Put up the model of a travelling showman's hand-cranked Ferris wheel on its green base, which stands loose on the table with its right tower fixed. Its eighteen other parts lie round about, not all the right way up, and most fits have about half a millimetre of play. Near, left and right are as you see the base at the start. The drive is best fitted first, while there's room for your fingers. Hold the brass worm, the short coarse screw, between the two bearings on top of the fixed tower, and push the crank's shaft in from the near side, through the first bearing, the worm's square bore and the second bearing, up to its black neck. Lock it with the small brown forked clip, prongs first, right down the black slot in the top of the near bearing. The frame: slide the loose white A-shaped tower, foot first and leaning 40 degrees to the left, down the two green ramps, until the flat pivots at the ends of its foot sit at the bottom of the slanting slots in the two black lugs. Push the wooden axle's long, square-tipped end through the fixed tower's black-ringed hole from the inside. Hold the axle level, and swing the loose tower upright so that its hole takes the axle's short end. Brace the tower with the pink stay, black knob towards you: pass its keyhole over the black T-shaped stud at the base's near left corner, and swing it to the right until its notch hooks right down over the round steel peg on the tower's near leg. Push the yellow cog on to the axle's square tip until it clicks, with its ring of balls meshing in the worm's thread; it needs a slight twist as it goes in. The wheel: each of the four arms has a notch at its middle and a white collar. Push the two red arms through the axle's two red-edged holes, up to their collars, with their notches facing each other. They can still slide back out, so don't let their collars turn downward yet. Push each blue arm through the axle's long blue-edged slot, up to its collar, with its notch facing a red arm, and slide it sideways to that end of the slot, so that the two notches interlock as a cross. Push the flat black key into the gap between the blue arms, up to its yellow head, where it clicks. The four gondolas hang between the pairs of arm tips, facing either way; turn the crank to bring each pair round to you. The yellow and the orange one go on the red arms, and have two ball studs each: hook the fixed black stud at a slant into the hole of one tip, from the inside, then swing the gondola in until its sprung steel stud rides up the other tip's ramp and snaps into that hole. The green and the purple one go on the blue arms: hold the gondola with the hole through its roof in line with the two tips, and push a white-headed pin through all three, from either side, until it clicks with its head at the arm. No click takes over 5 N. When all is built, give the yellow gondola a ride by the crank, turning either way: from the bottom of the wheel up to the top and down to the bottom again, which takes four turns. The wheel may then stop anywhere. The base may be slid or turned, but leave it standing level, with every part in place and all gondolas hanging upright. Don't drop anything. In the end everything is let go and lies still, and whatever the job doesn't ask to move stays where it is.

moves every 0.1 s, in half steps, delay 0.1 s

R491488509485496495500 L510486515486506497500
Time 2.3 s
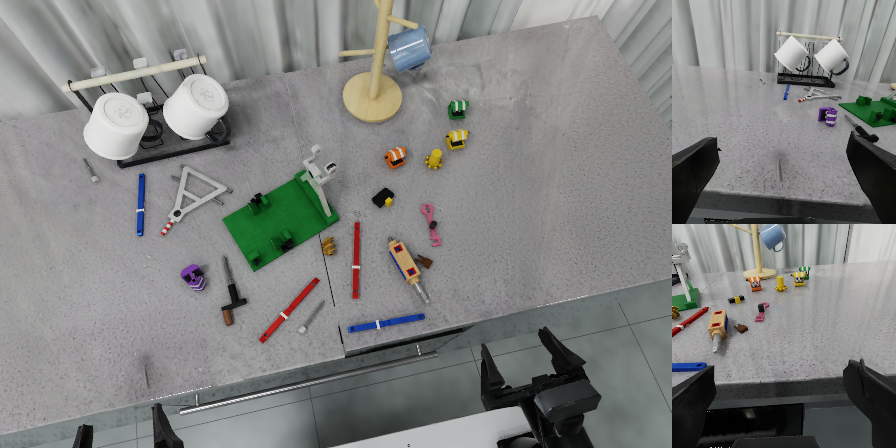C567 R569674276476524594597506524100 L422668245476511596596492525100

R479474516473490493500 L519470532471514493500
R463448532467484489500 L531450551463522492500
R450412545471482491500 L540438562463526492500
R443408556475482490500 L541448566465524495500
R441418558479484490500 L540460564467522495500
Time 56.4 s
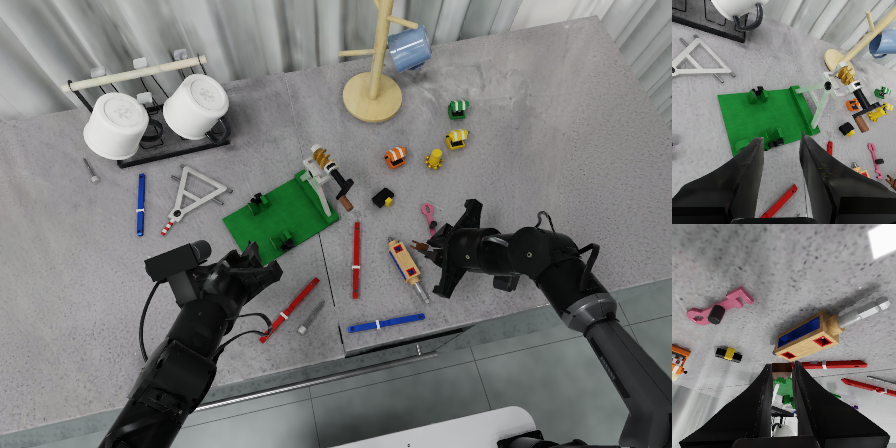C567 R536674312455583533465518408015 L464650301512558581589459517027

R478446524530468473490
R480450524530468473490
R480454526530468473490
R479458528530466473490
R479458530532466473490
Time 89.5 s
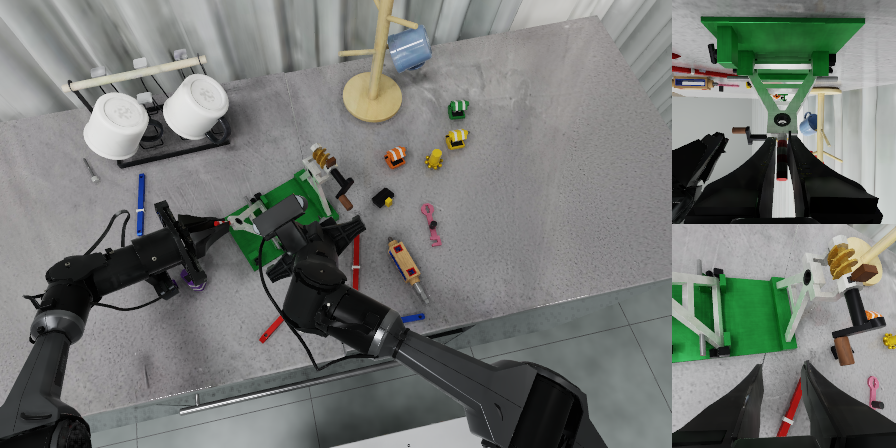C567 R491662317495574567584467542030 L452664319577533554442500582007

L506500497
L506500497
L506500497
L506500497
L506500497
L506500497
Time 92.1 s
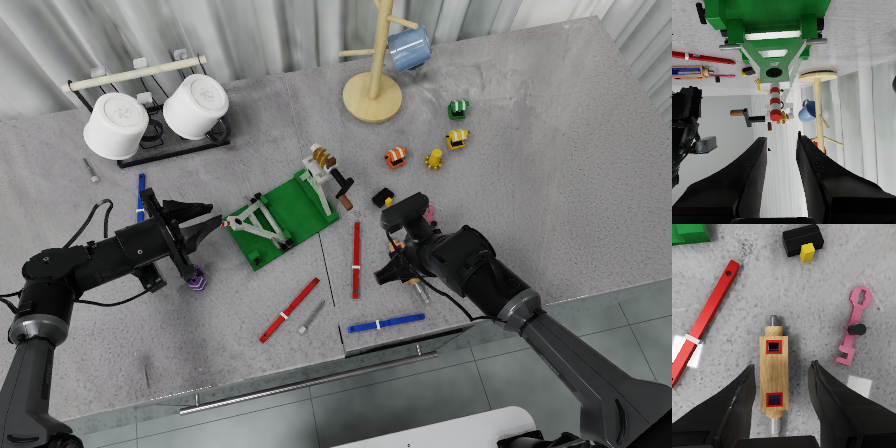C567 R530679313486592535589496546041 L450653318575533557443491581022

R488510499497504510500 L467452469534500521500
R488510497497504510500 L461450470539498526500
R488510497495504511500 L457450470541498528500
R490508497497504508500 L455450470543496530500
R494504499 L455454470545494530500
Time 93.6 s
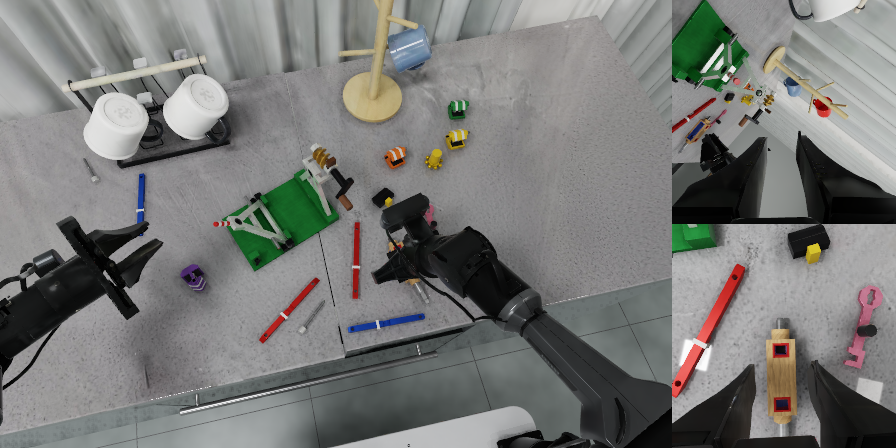C567 R529680313482592535589500545041 L435638303563525574471420552022

L460508498525490532500
L460510498525488532500
L464514499523490532500
L464516503523490532500
L464522505521490532500
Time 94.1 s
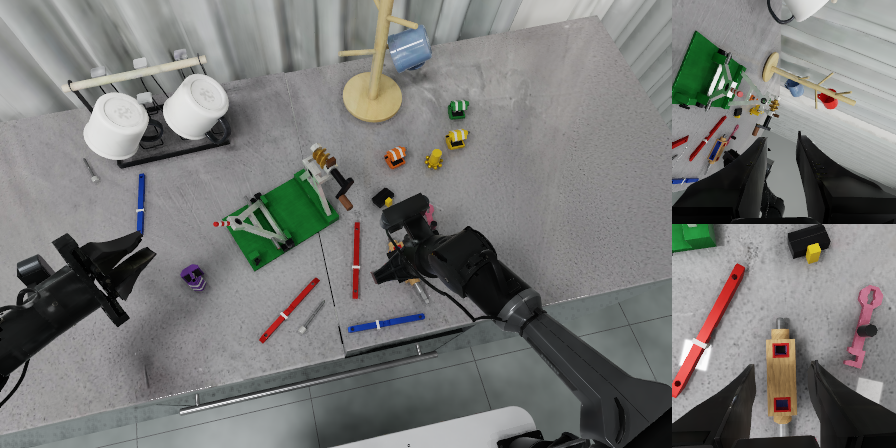C567 R529680313482592535589500545041 L433639299560524576489408538022

L465526507521490534500
L467528511521490534500
L467532513519490534500
L469536515519492534500
L473538517517494534500
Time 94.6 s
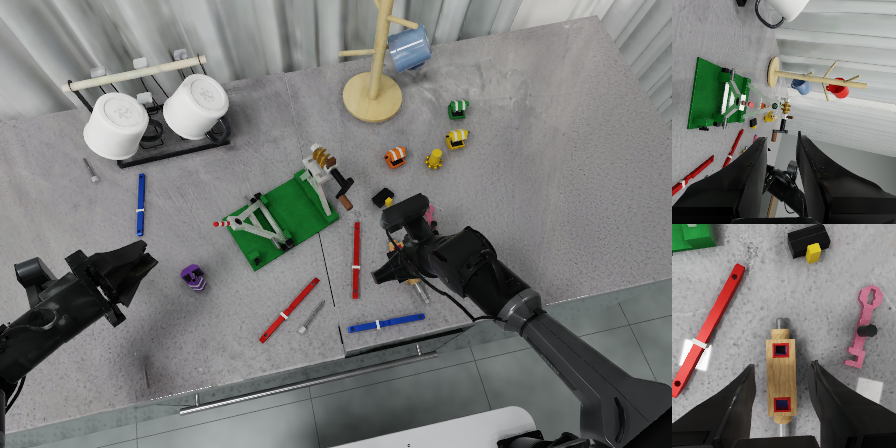C567 R529680313482592535589500545041 L432643298559524577509403524022

L478542520517496534500
L482548524515498535500
L487554527513500533500
L491556531513502533500
L493558533513504531500
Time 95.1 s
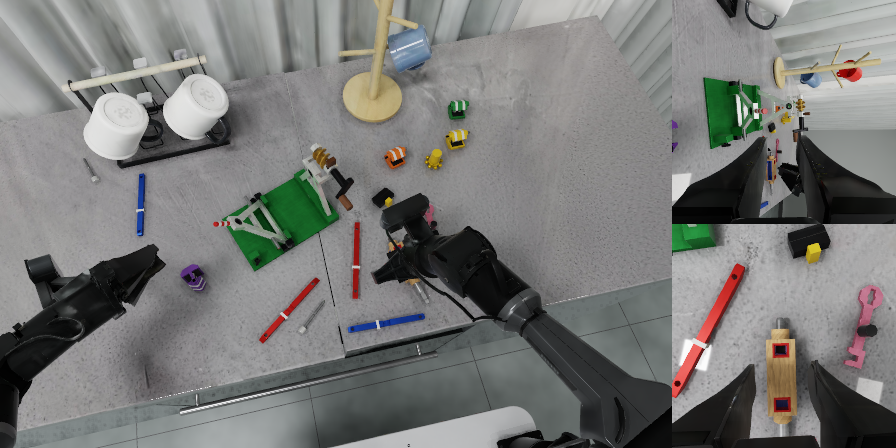C567 R529680313482592535589500545041 L433649299560526576530405509022

L497558534513504531500
L501558536513506531500
L503556536513506531500
L506554538515508531500
L508550541517510530500
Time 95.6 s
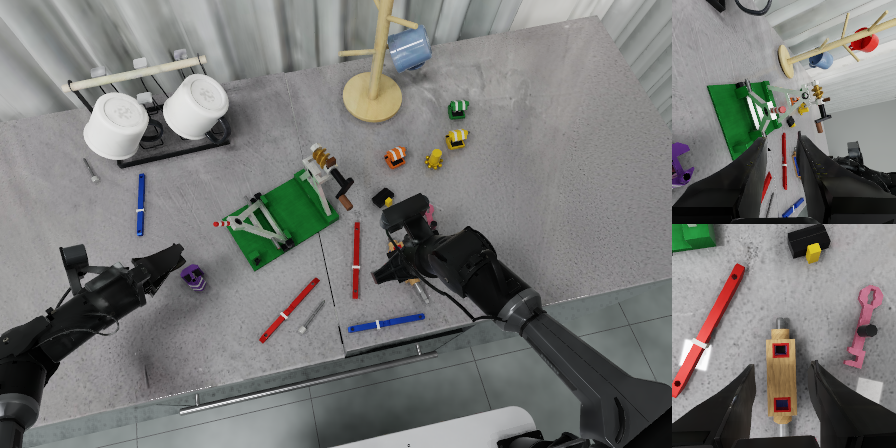C567 R529680313482592535589500545041 L438658304564529571546411494022

L510546545517510530500
L512544545519512530500
L512540545519510528500
L510534541517508527500
L508528537514506523500
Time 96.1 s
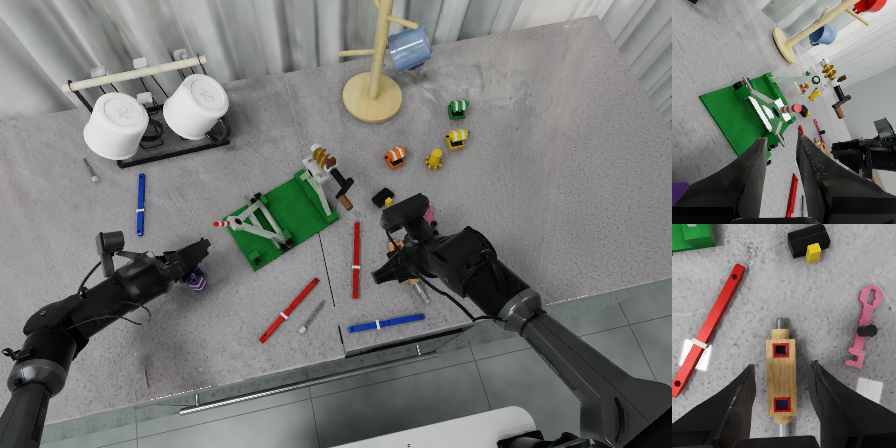C567 R529680313482592535589500545041 L445665310569530565556421477022

L497520526510500517500
L494516525510500515500
L492516525510498515500
L494516525510500515500
L494514525510498515500
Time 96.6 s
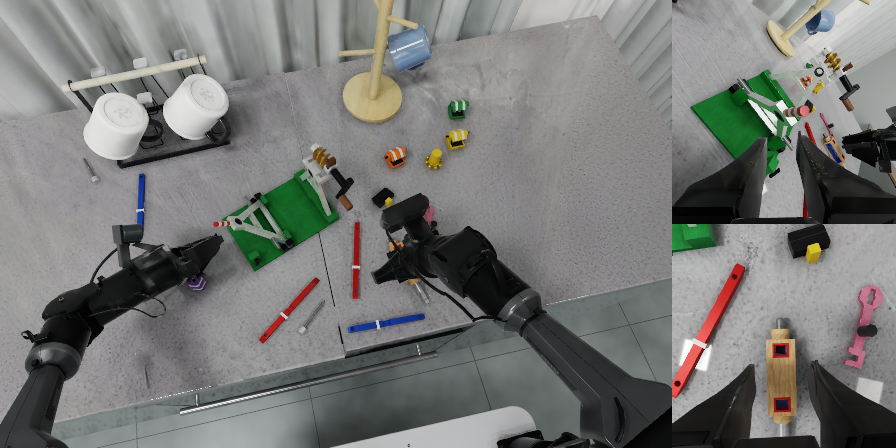C567 R529680313482592535589500545041 L448669313572531563559426469022

L494514525510498515500
L494512523510498515500
L492512521507498513500
L490508519505496512500
L485506515505494510500
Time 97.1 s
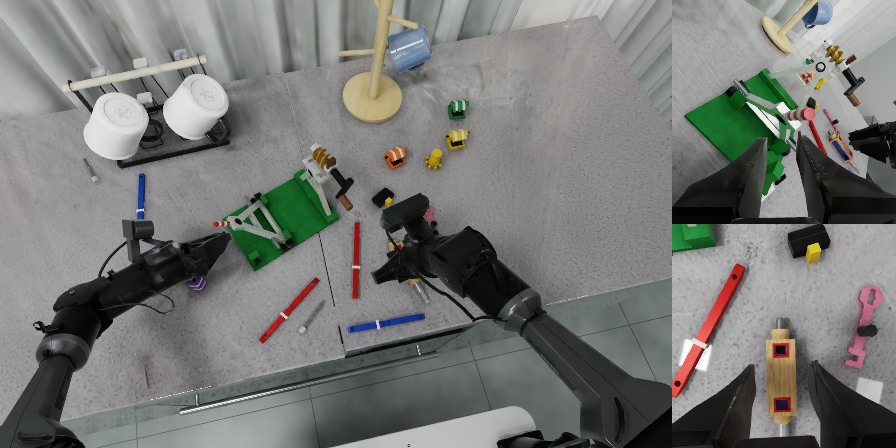C567 R529680313482592535589500545041 L450670315573531561561429464022

L485504513503494510500
L483504514503494510500
L483504512503494510500
L483506512503494510500
L487506509503496508500
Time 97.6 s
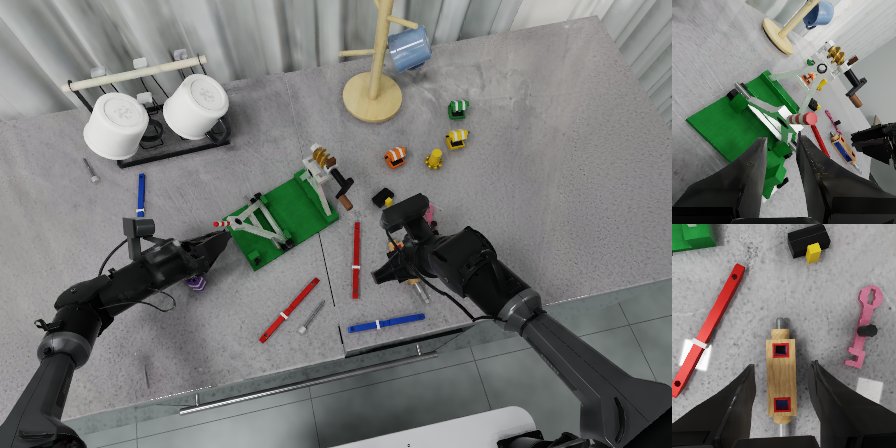C567 R529680313482592535589500545041 L450671316572532562562431464022

L490502505
L494500503
L496500500
hold
hold
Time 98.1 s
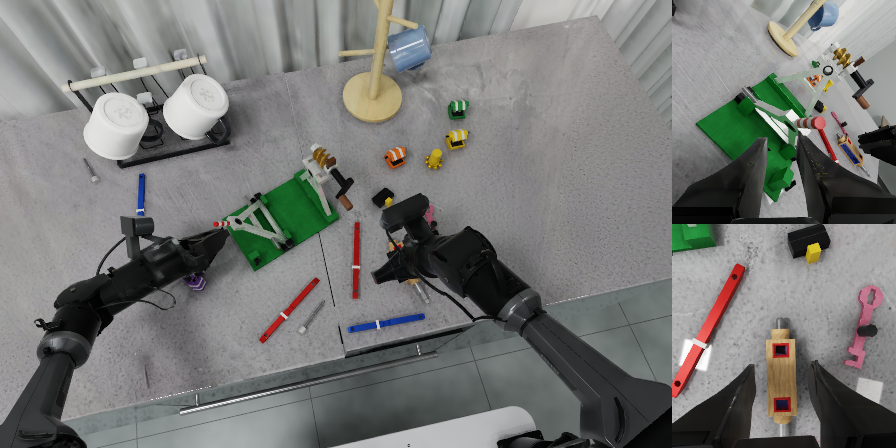C567 R529680313482592535589500545041 L449671317570533563564433464022

hold
R498512502
R497526506
R495532509
R495530509
R495522509
R497512506
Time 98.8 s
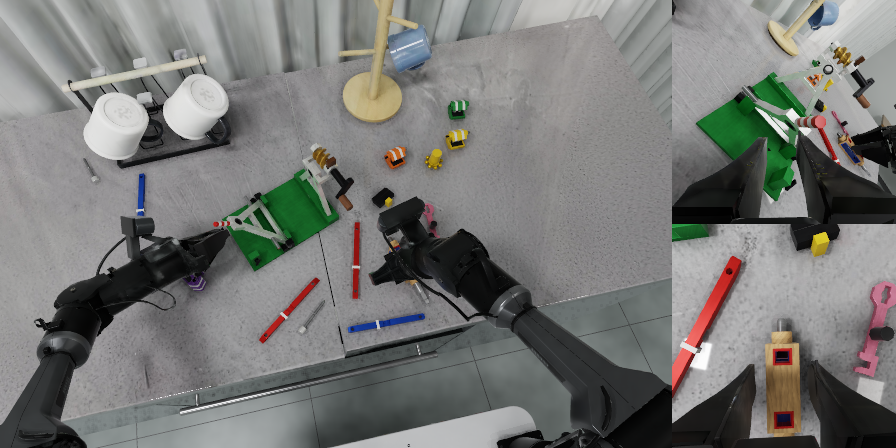C567 R528685313482592534589501545041 L449671317570533563565433464022

R499510506
R499512506
R499514506
R499516506
R500510504
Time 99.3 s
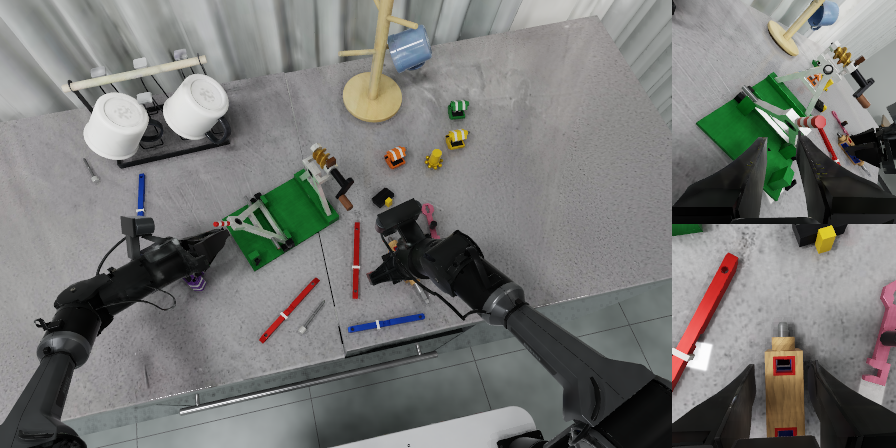C567 R527689314482592534589501545041 L449671317570533563565433464022

R500504504
hold
R500498504
R502498502
R502496502
R502496502
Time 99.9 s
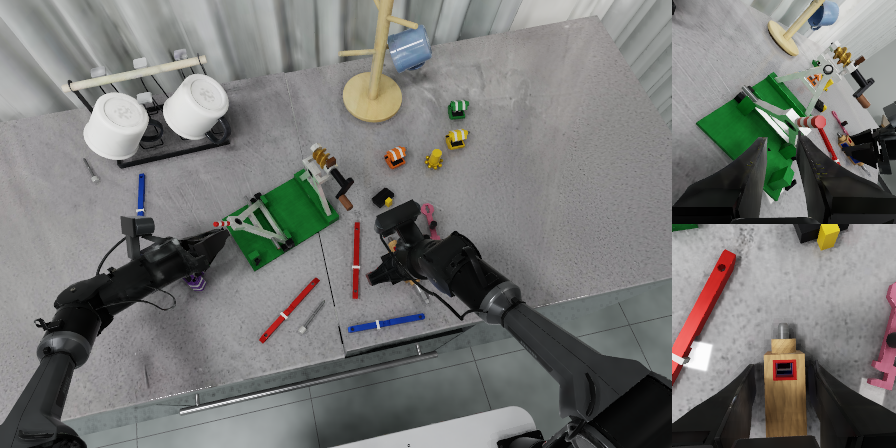C567 R527690314482592534590501545041 L449671317570533563565433464022

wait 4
R500496502
R500496502
R500494502
R500496502
R498496502
R498496500
R498496500
R498496500
R498496500
hold
hold
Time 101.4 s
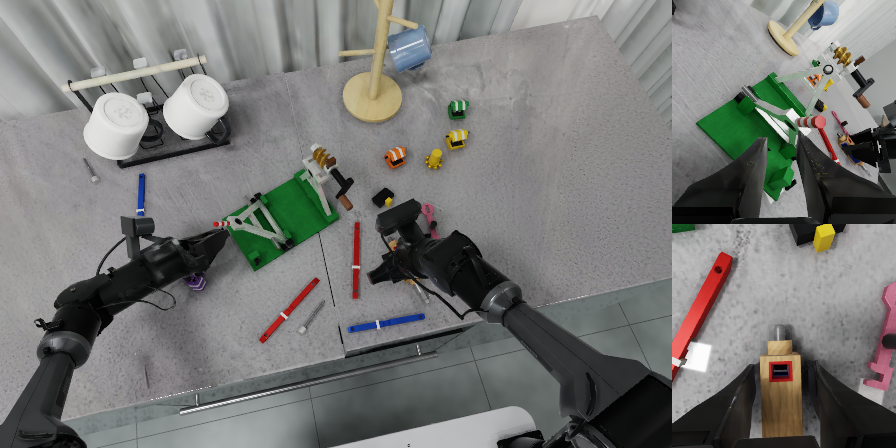C567 R528690315482592535590501544041 L449671317570533563565433464022

hold
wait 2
R500500500500502498460
R500500500500502498460
R500500500500500498475
R500502500500500498476
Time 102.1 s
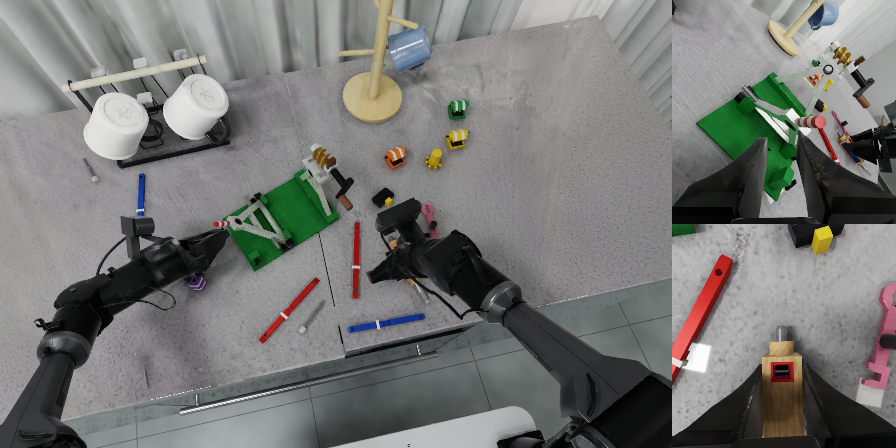C567 R528689315483592535590500544026 L449671317570533563565433464022

R500502500500500500476
hold
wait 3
R500478498 L505502506500500500477
R500454498500498500490 L509504511500498500477
R491446493506488497490 L507504509500498500491
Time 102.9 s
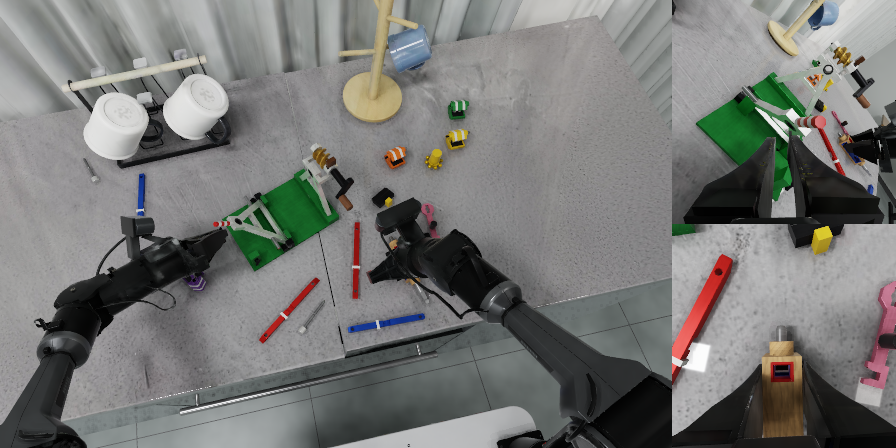C567 R528688315483592535590500544026 L449671317570533563565433463004

R485448485512476497490 L505506510
R474464482518466494490 L501504508
R468474481520458494490 L501504508
R462482484522456494490 L501504506
R461482488524454494490 L501504506
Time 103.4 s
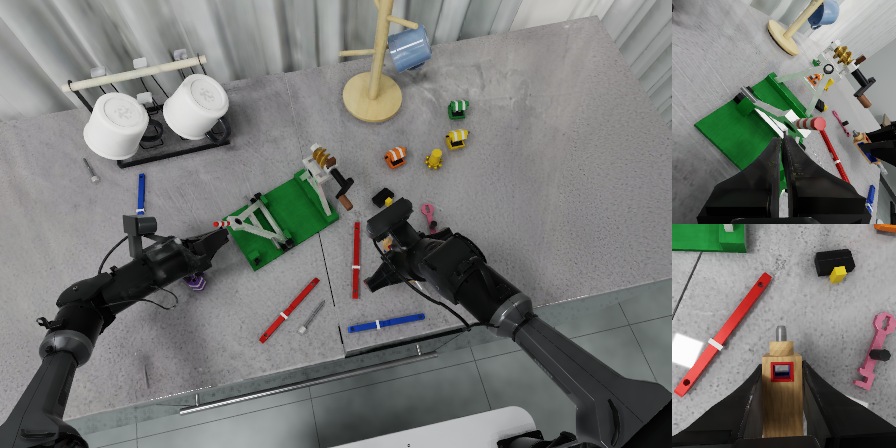C567 R524680312479590539580493559026 L450671318570534563565433463000

R455480492525454494490 L501502506
R451478495526454495490 L500502504
R448478499526454495490
R444478501526454495490
R440478504526454497490
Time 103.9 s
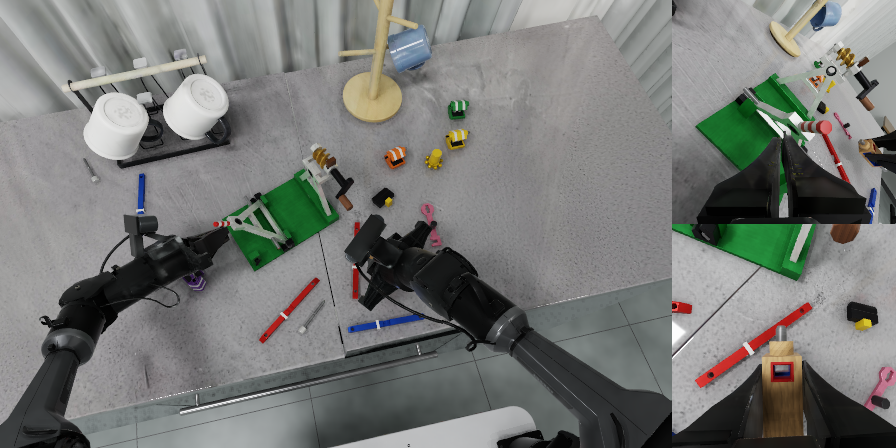C567 R515677311470585543557479580026 L450672318569533564565433464000

R435476508526454497490
R429476515526454497490
R425476517526454497490
R424476519526454499490
R422474522526454499490
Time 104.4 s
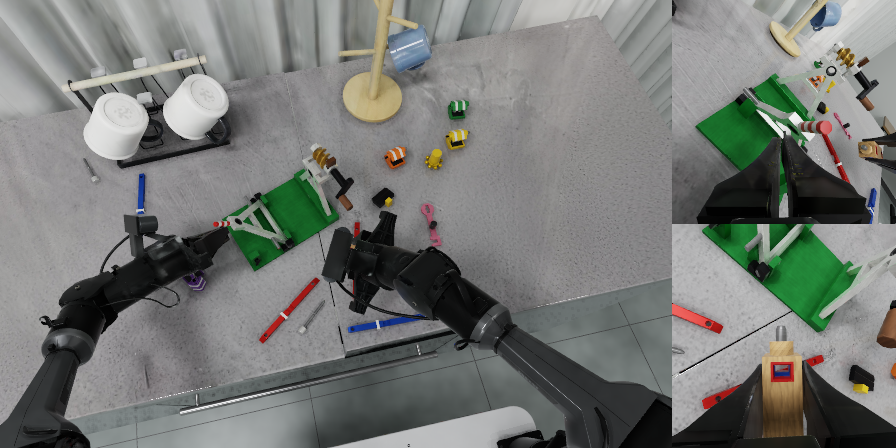C567 R503674311459580543526465590026 L450672318569533564565433464000

R418472524526456499490
R416472526526456499490
R414470528526456499490
R412470529524456500490
R412470529524456500490
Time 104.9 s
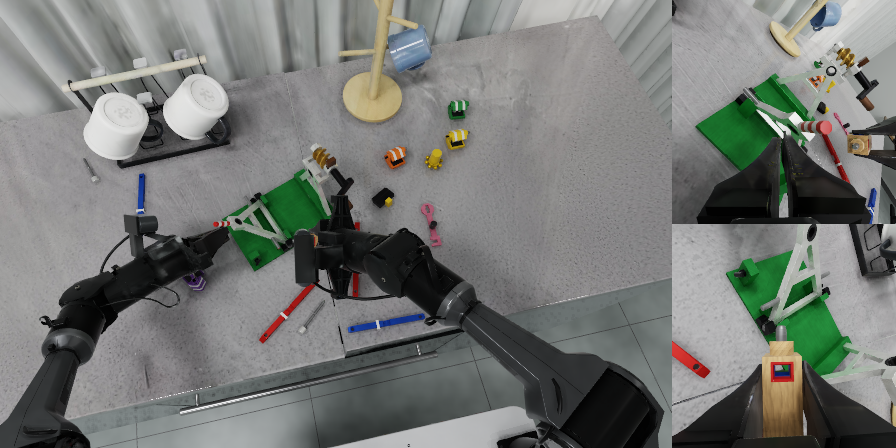C567 R487671316448576539495451587026 L450672318569533564565433464000

R412468529522456500490
R438472520516470502490
R439470518514472503490
R438466520515472505490
R439464518515472505490
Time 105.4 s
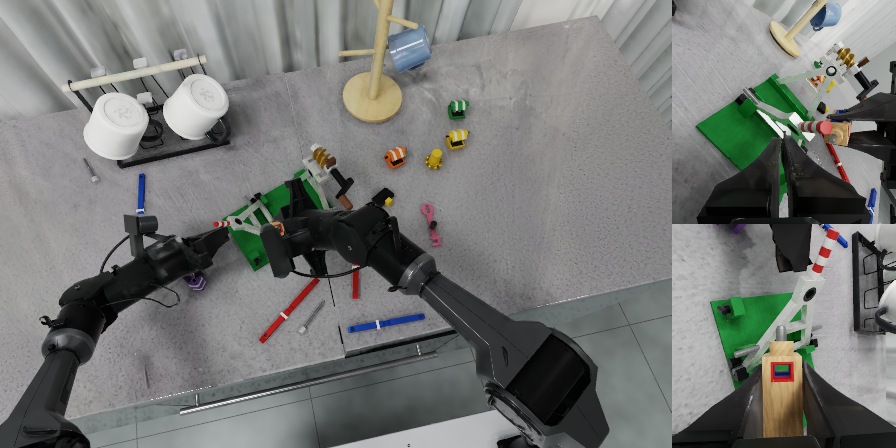C567 R473670322442574533471443577026 L450672318569533564565433464000

R447464517513476505490
R455462514511480505490
R461460512509482507490
R469458507509486509490
R474462505507488509490
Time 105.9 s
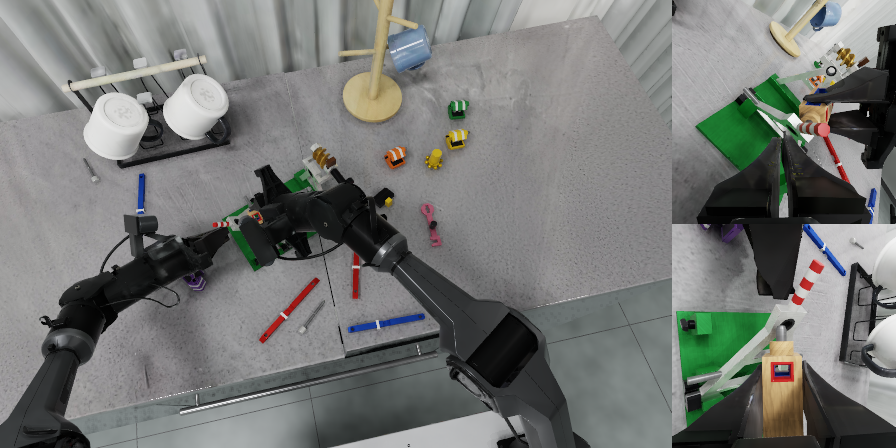C567 R464670327439574529458439567026 L450672318569533564565433464000

R486466503503492508490
R496466502501494508490
R504462504501496510490
R507460507501498512490
R507460507503500512490
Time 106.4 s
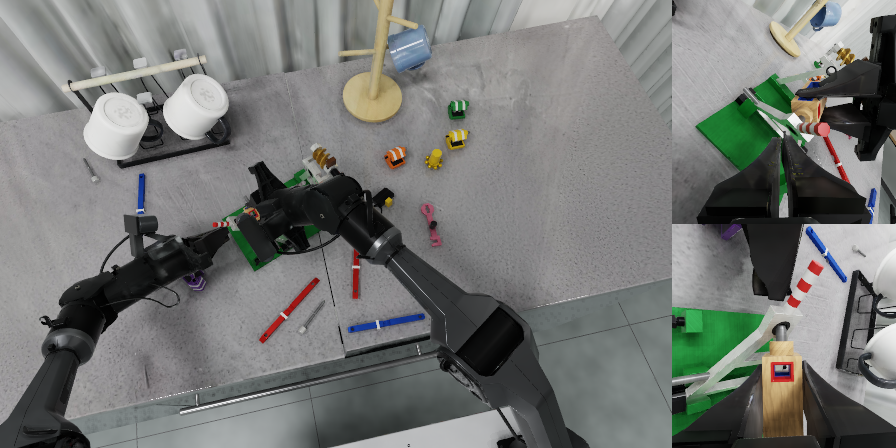C567 R463671329438574527454438564026 L450672318569533564565433464000

R502460504501500510490
R500460498501500510490
R498458496501500512490
R498458498501500512490
R498458498501500512490
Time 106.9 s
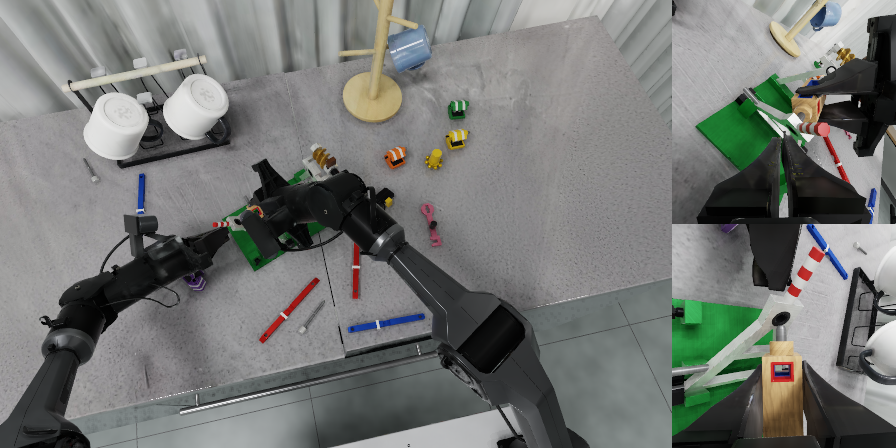C567 R464671330438574526453439564026 L450672318569533564565433464000

R498458498501500512490
R498462498503500510490
R498468498503500508490
R498478500
R498490502
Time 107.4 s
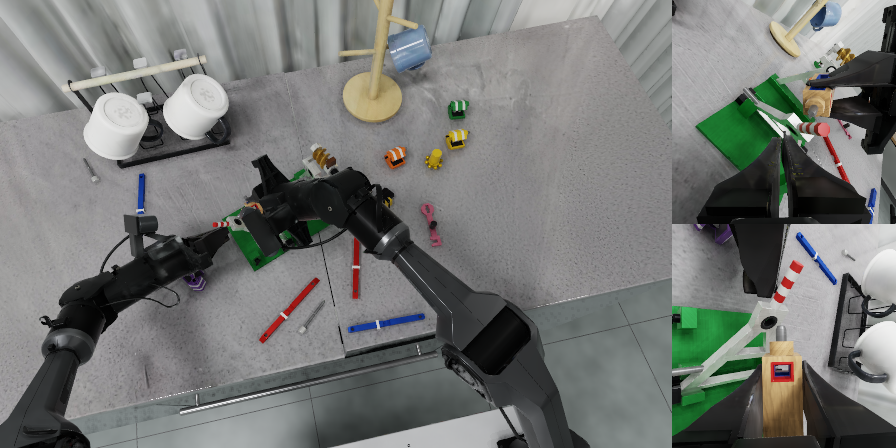C567 R463667329435572526456437564026 L450672318569533564565433464000

R500496502
hold
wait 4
R502500502
R506500503
R509500505
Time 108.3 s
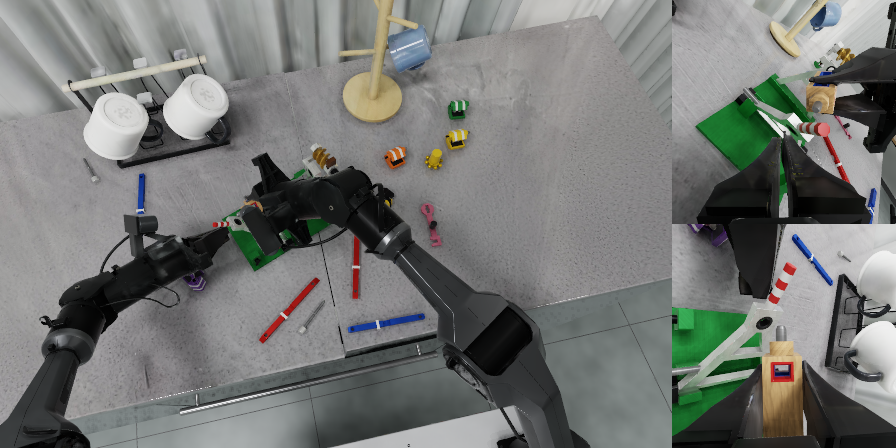C567 R463666330435571527457436563026 L450672318569533564565433464000

R509502505
R509504505
R511506505
R510506503
R511506505
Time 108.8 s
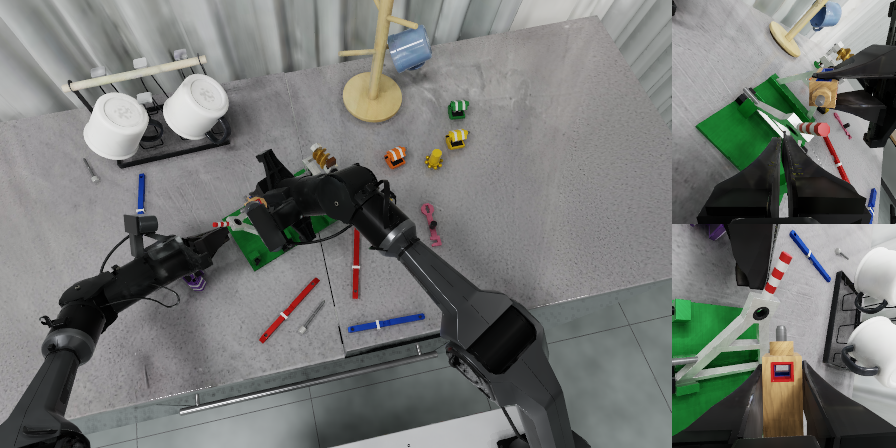C567 R465665331434570527457436563026 L450672318569533564565433464000

R508504503
R504502502
R504502500
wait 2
R504502504
R509502507500500498490
R511502511502502498490
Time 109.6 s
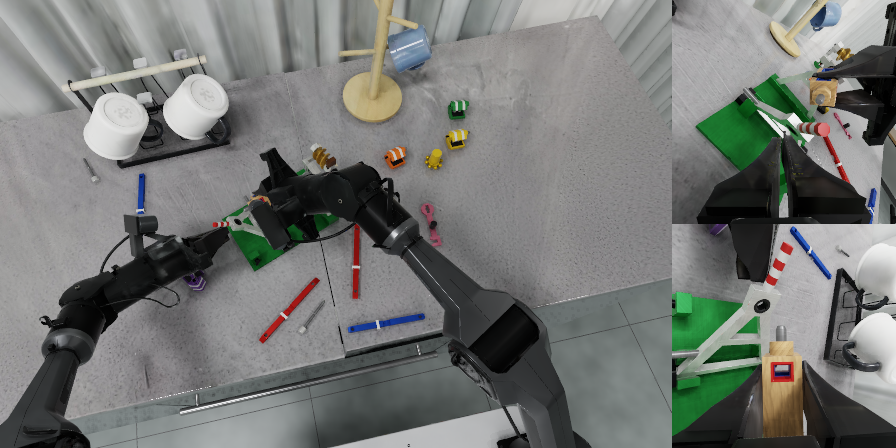C567 R466666332434571527457436564026 L450672318569533564565433464000

R509502509
R511502511
R517502514
R520502516
R517502512
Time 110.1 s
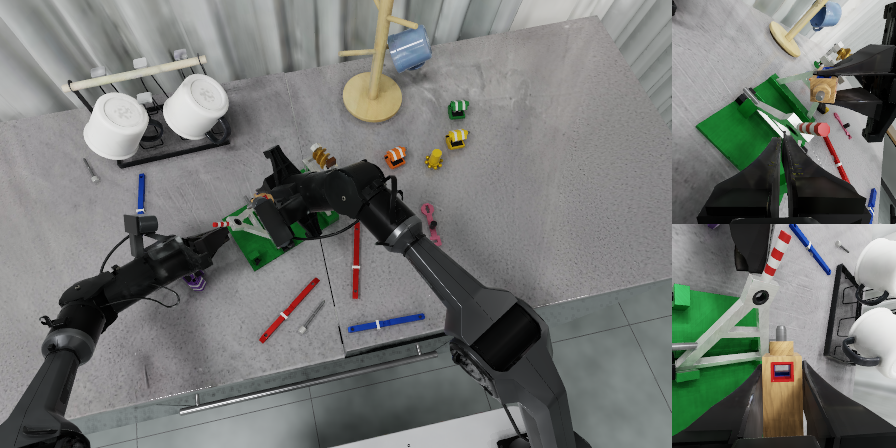C567 R468666333435571527458436564026 L450672318569533564565433464000

R515502513
R515502513
R517502512
R517500512
R520500516
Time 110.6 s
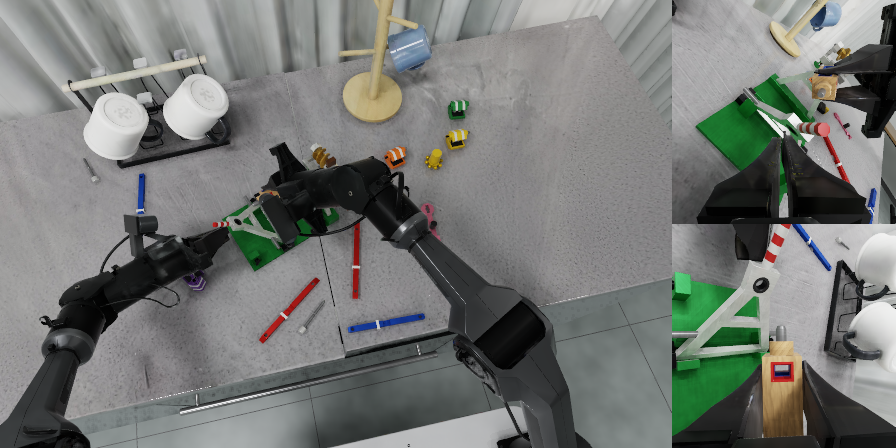C567 R470666334435571527457436564026 L450672318569533564565433464000

R522502518
R522500518
R515500515
R509500509
R507500507
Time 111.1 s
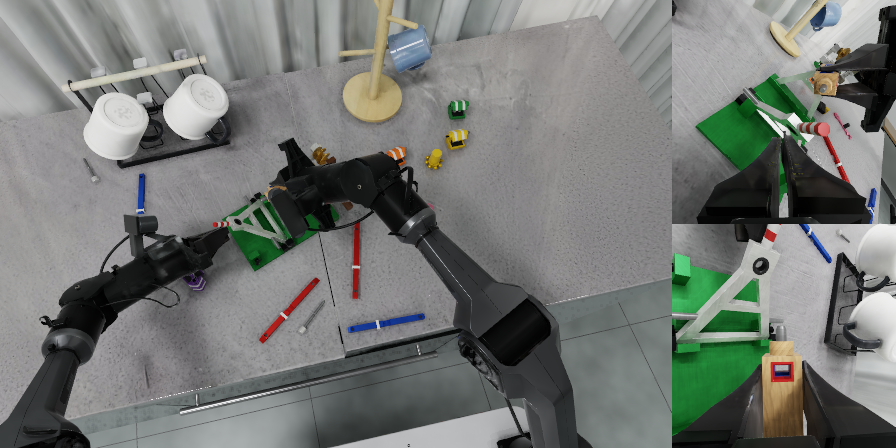C567 R473666337435571527457436564026 L450672318569533564565433464000

R502500504
R500500502
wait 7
R500500498500498500490 L511488505
R498502496498496500490 L519476510
R498502496 L528468515
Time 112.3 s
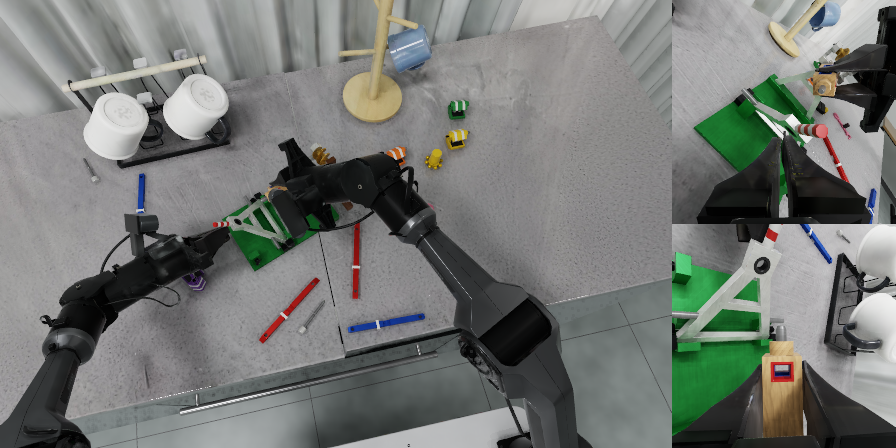C567 R473666337435571527457436564026 L451671319570533564565433464000

R498500496 L528464517
R498500496 L530464519
R498500496 L530464519
R498500496 L528468519
R498502496 L526472518
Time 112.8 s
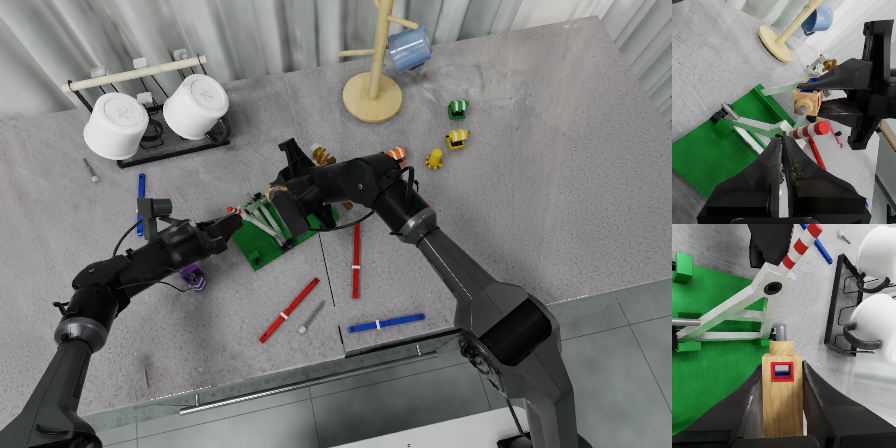C567 R473666336435571527457436564026 L457666323570533563564433463000

R498500496 L522478516
L518482516
L514486517
L512490517
L505496512
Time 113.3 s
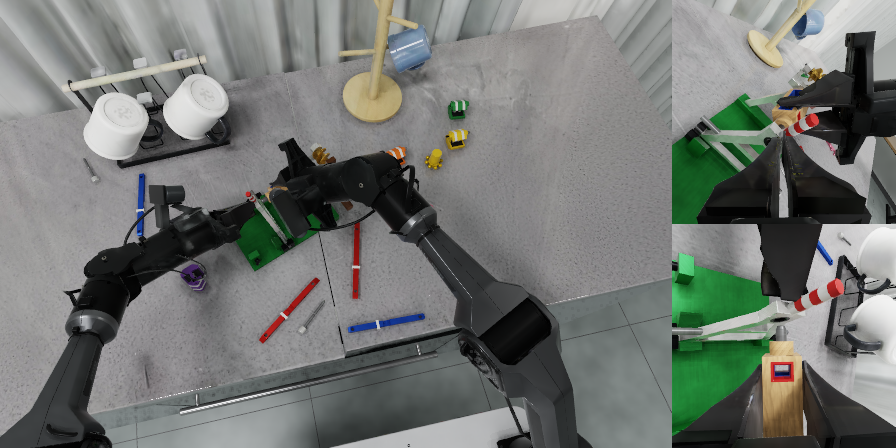C567 R473666336435571526456436564026 L463662326571532563564433462000

L505500512
L505500514
L503498514
L505496514
L505496514
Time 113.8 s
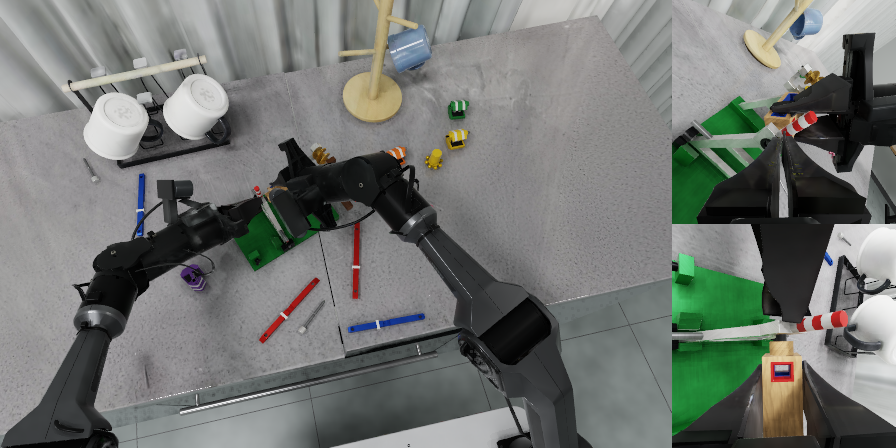C567 R473666336435571526456436564026 L465661328571532562564433462000

L505496512
L499498510
L497498508
L497498508
L497498508
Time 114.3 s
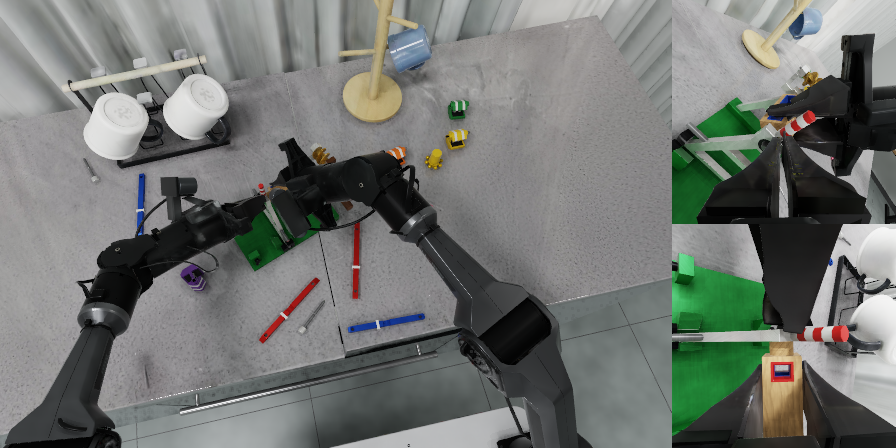C567 R473666336435571526456436564026 L466661328571533562564433463000

L497498508
L497498508
L497498506
L497500506
L497500506
R500502500500500500516 L497500506
R500500500500500500516 L497500506
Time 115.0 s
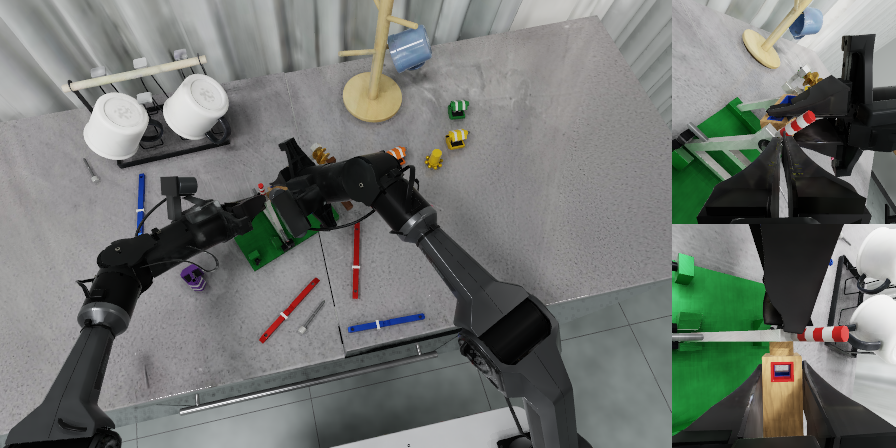C567 R473666336435571526456436564027 L466661328571533562564433463000

R500500500500500500513 L497500506
L498498504
R502506502 L498498504
R502506502 L498498504
R502504502 L498498504
R520488494 L498498504
R535470489 L498498504
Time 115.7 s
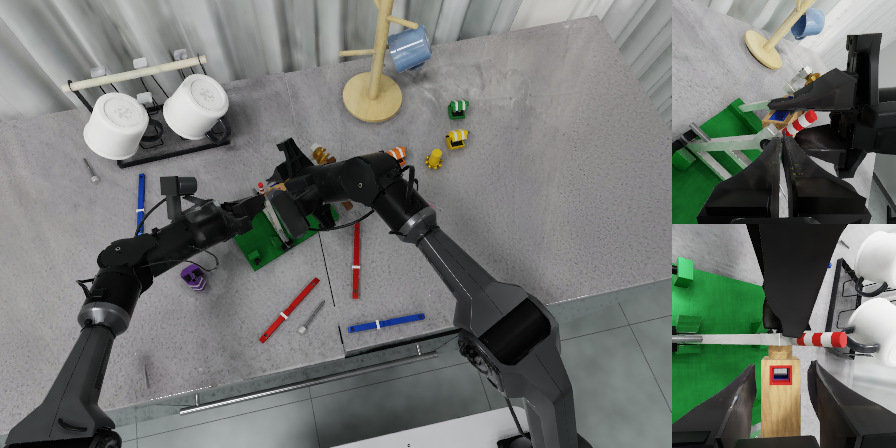C567 R473665336434571526456436563040 L466661329570533563565433463000

R547456485504502496500 L481496488500500500500
R555446485506502495500 L461494472
R559446486517504488500 L443494451497500506500
R564452492526504481500 L433490434493500511500
R564460498532506477500 L434492424488500521500
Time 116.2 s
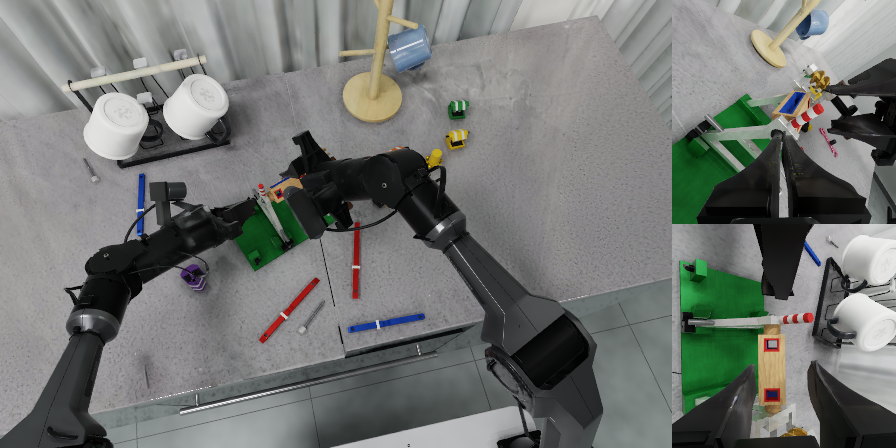C567 R481654333436570531456433560040 L461661325569536563566434465000

R560464502536506476500 L438498420480498526500
R543478504528504481500 L454506436482496522500
R543484506530504479500 L454518436478494524500
R551486507534504475500 L447528433475490529500
R539492508526504479500 L455524448480492522500
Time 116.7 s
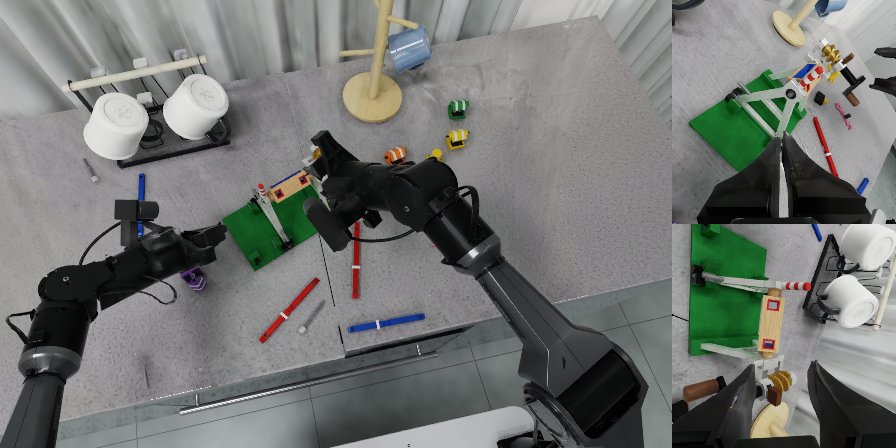C567 R492646331446570546447429547040 L451659312561552560577443471000

R543492510530502477500 L451532447478490526500
R551494509534502475500 L444542443477488530500
R559500510537500468500 L437556436473484537500
R563502512539500464500 L434566436472484539500
R544504514530500473500 L446554457479486530500
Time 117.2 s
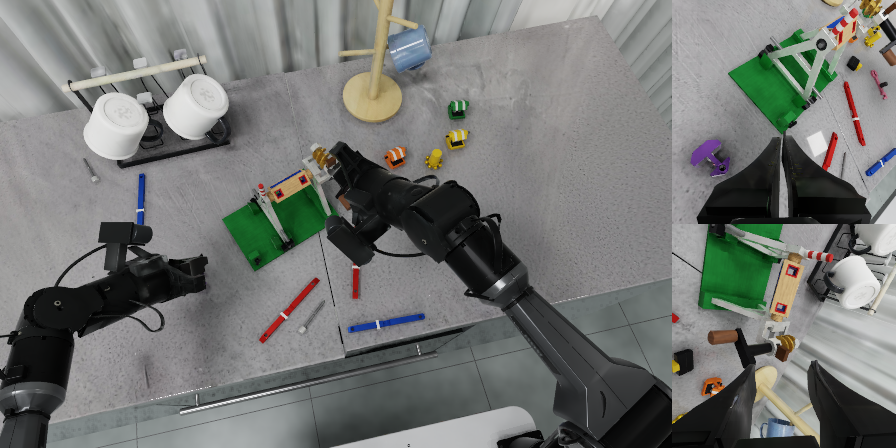C567 R502643330456568559437430533040 L444663300547571552588456482000

R542512514527498471500 L446558463481486530500
R544516514529496469500 L446564463481486532500
R540518514525496471500 L449560469485488530500
R544524514527494467500 L456542486492490521500
R552532513528492461500 L466526499499492514500
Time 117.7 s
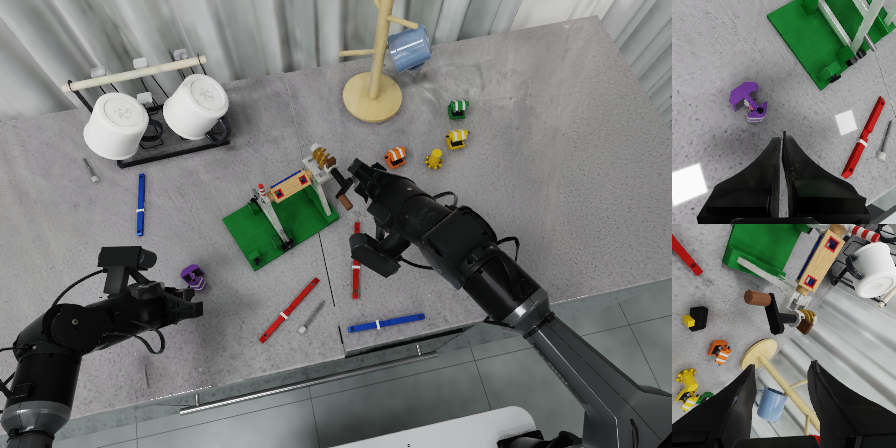C567 R511644329465564568426437522040 L437672290532585542595469491000

R561544512530490455500 L472516505503492510500
R564552514529488451500 L475516506503494510500
R566560514525486449500 L475516506503494510500
R564566514521484450500 L475516506501494510500
R544550514516486460500 L478514506501494508500
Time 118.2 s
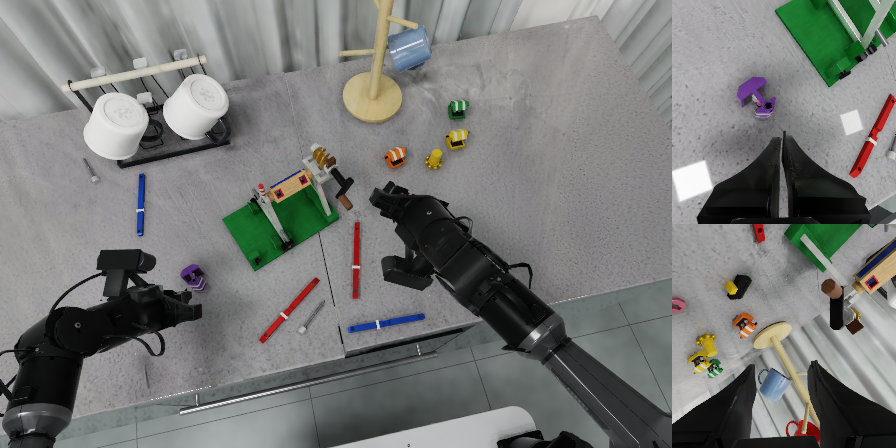C567 R524652327476561575412454509040 L436673290529586543596472492000

R539556512512484461500 L486510503
R543566512512482457500 L492508503
R539564510510484459500 L496506502
R541572510506482457500 L498504500
R543576508502482458500
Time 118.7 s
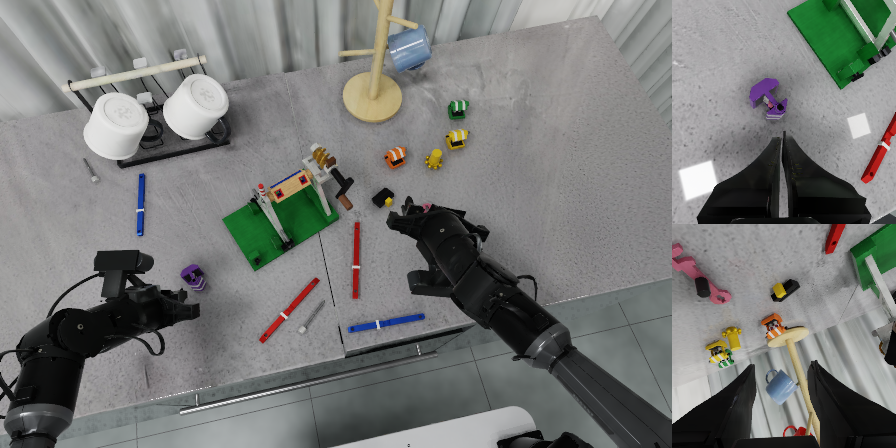C567 R532662327482561577404472499040 L434674291525586544597475494000

R543580508500482458500
R531562507499486466500
R525558508497486468500
R523562508495486470500
R525568506493486469500
